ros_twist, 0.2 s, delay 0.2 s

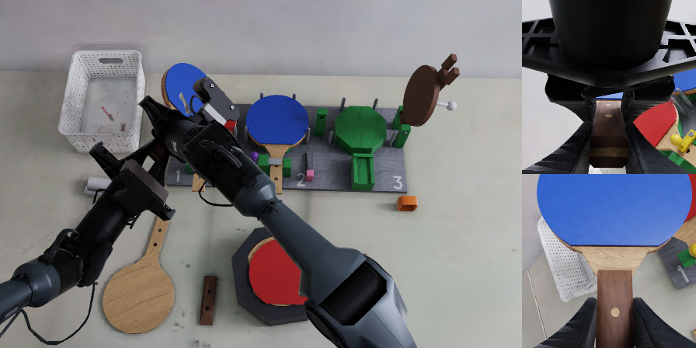R 454 123 210, 56 42 -71, -37 -64 -67, 24. L 410 140 218, 92 -36 -17, -37 -63 -68, 24. Camera -2 -50 946, 46 2 -89, 4 -100 0

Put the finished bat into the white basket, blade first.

right_twist: {linear: {x: 0.003, y: -0.003, z: 0.004}, angular: {x: 0.00, y: 0.03, z: 0.00}}
right_gripper: {position: 0.046}
left_twist: {linear: {x: -0.002, y: 0.001, z: 0.000}, angular: {x: 0.00, y: 0.00, z: 0.00}}
left_gripper: {position: 0.000}
